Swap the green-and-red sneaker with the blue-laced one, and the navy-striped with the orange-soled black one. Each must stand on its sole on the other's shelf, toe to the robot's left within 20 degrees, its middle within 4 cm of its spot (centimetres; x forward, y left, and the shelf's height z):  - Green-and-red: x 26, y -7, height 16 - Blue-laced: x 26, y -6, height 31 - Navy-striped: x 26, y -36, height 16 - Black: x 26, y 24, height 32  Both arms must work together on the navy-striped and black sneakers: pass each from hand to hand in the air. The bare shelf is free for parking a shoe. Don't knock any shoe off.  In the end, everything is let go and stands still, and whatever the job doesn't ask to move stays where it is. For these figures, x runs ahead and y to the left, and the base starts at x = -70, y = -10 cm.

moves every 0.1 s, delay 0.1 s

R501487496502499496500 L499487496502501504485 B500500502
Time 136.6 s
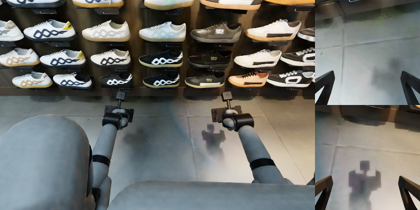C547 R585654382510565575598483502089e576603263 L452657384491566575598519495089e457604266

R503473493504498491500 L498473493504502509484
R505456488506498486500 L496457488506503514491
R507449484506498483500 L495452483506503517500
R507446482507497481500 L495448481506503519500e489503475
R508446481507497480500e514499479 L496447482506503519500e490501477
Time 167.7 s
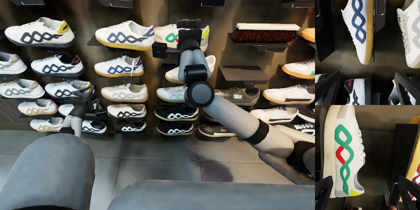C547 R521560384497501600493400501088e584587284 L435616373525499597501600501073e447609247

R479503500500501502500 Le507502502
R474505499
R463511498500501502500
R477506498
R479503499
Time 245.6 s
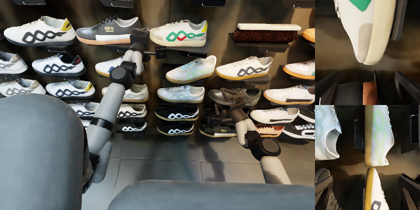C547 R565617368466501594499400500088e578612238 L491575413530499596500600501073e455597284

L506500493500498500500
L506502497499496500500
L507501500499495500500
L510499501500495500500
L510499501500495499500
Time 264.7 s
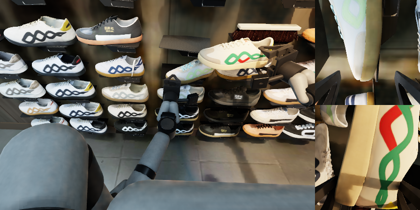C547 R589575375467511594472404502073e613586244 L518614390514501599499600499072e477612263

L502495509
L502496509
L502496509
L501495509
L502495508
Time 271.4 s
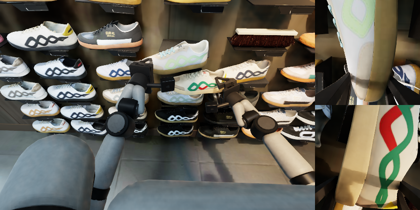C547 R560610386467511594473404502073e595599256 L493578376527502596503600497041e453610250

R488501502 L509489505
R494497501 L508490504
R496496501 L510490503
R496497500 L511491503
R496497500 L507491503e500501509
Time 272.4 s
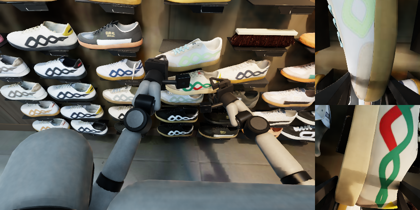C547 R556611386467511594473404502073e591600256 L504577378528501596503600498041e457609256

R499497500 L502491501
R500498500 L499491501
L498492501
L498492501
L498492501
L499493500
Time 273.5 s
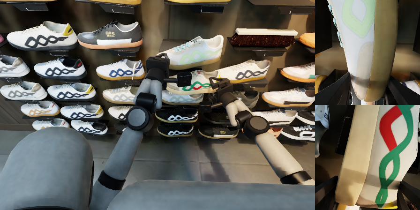C547 R556610386467511594473404502073e591600257 L505576379528500596503600500041e457609257

L500498499
hold
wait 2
R501498512 L498497511500501499490
R501496525 L496496522500502499490
R500494535 L496496533
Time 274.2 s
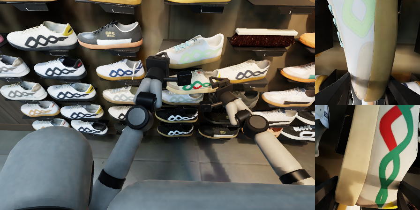C547 R557611389468512594473404503073e591600259 L504575381528499596504600500041e457609259

R497492537 L499497536
R495493526 L502497525
R496494526 L499496526
R497496530 L499498530
R498497526 L499500527
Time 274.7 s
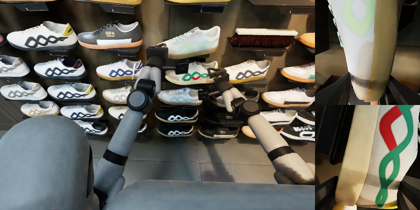C547 R557611404468512594473404503073e587596273 L504574395529498596504600500041e459606270

R496495518 L500498522
R495496514 L501497521
R497501512 L498499521
R497501507 L498500515
R496503504 L501502509
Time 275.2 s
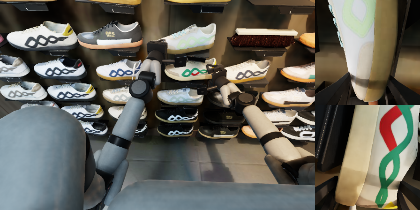C547 R558612412468512594473404503073e583592283 L504575405528499596503600500041e462603279

R496505502 L500505506
R497508500 L499508505499500501490
R497505499 L499506504
R497500499e494503500 L499505503
R497498500e494503499 L499505502
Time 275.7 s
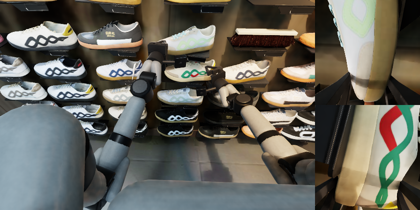C547 R558614413468511594473404502073e581592285 L505577407529499596503600500041e462602280

R496499499 L499508502
L500508502499501501490
L499507502
L499505501
L499504501
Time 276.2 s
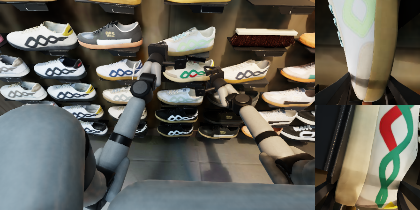C547 R556614413467511594473404502073e580593284 L505578407529499596503600500041e462602280

L498505501
L498505501
L499505501
L499504502
L499503501
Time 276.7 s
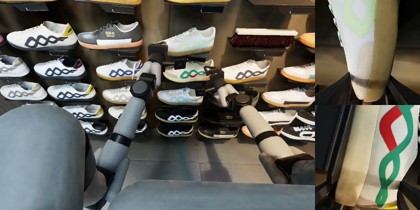C547 R556614413467511594473404502073e580593284 L505578407529499596503600501041e462602280

L499502501
L499502501
L499502501
L499502501
L499502500
L499502500
R500499500500500500518 L499501500499499500534
R500499500500500500518 L499501500500499500534
R501501500500500500513 L500501500499500500526
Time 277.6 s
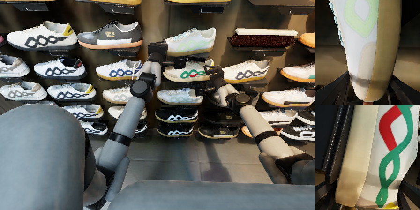C547 R556613413467510594473404501081e580593284 L505578407529499596502600501057e462602281

R501505499 L501499499500500500507
R501504499 L501498499
R500504499 L501498499
R500503499
R500502499 L501500500
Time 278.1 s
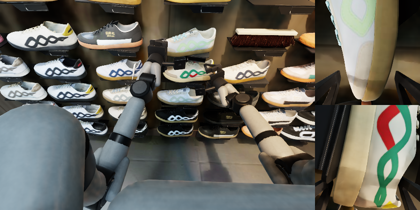C547 R556613413467510594474404501088e580593284 L504579407529499596502600500073e462602280

R500503499 L500501500
R501503497 L499500497
R502501494 L499501493
R506499483 L496500482
R511499473 L492498473
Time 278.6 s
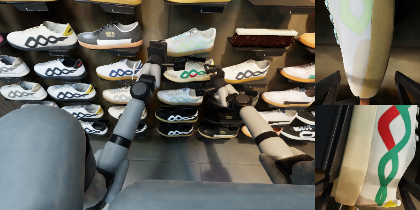C547 R556613412466509594474403500088e580594283 L504579406529499596503600500073e462603278

R515503469 L492501469
R515505472 L494504473
R512503477e507510474 L495503477
R508501483e503508480 L496501483
R505502486 L498500486
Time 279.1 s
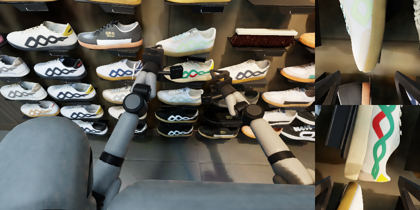C547 R560612399466509594474403500088e586599270 L501579393529499596503600501073e458607268

R501502487 L499500488
R503501489 L499499489
R504501491 L499500491
R504501492 L500499492
R503501492 L500498492
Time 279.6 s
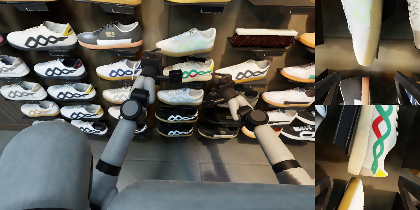C547 R561612394466509594474403500088e587601264 L500580388529499596503600500073e456608263

R504501492 L500498492
R503501494 L500499494
R504501498 L501500497
R503500500 L501499498
R503499500 L501498499
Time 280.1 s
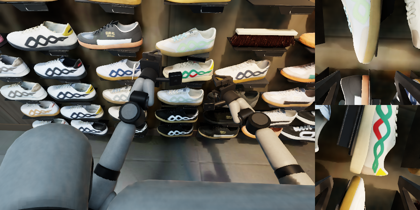C547 R561613392466509593474403500088e587602261 L499580386529499596503600500073e455608261

R503499500 L501498499
R503499500 L501498499
R502499500 L501498499
hold
hold
hold
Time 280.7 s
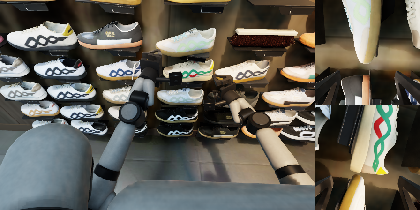C547 R561613392466510594474404501088e588602261 L499580386529499596502600500073e455608261

hold
hold
hold
hold
hold
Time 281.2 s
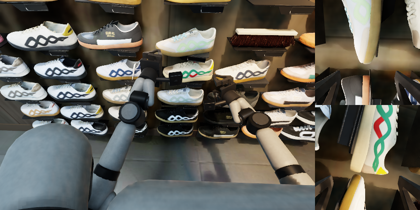C547 R561613392466510594473404501088e588602261 L499580386529499596502600501073e455608261

hold
hold
hold
hold
hold
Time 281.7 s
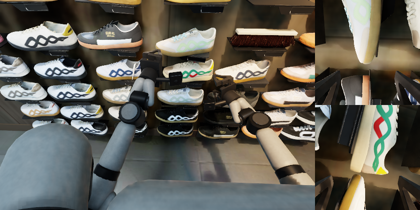C547 R561613392466510594473404501088e588602261 L499580386529499596502600500073e455608261

done
